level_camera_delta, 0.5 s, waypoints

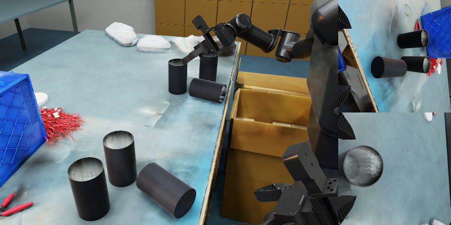R 68 499 1257, -68 64 36, 47 0 88, 94. L 146 486 393, -65 59 49, 60 0 80, 94. Camera 663, 0 53 85, 100 1 0

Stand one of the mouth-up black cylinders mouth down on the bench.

R454562522500500500500
